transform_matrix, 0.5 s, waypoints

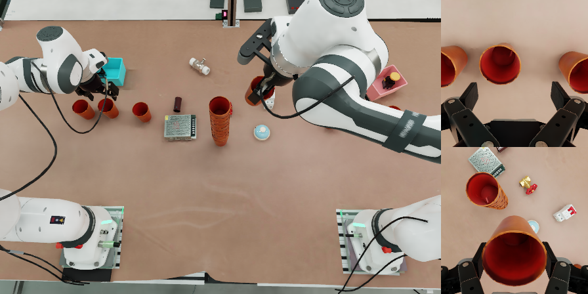R 345 -70 423, 15 22 -96, 78 -62 -2, 69. L 474 505 142, -1 0 -100, 0 -100 0, 88. Camera -39 29 1061, 32 2 -95, 1 -100 -1
right matrix: 0.604 0.783 0.149 0.345 0.751 -0.622 0.220 -0.070 0.265 -0.021 -0.964 0.423; gripper: 0.069
left matrix: 1.000 0.001 -0.009 0.474 0.001 -1.000 0.001 0.505 -0.009 -0.001 -1.000 0.142; gripper: 0.088

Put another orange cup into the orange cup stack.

right matrix: 0.510 0.850 0.130 0.350 0.821 -0.526 0.223 0.036 0.258 -0.007 -0.966 0.415; gripper: 0.029
left matrix: 1.000 0.015 0.002 0.481 0.015 -1.000 -0.003 0.530 0.002 0.003 -1.000 0.098
